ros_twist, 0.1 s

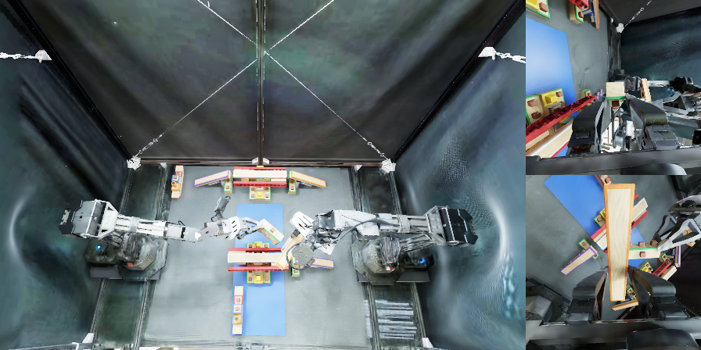R 2 -126 276, -2 40 -92, 59 74 31, 31. L 60 1 218, 29 -86 -42, 3 -43 90, 31. Camera -248 -11 1233, 45 0 -89, 1 -100 1

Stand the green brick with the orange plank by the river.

right_twist: {linear: {x: 0.105, y: 0.098, z: 0.008}, angular: {x: 0.05, y: -0.20, z: 0.10}}
right_gripper: {position: 0.000}
left_twist: {linear: {x: 0.000, y: 0.000, z: 0.008}, angular: {x: 0.00, y: 0.00, z: 0.00}}
left_gripper: {position: 0.000}
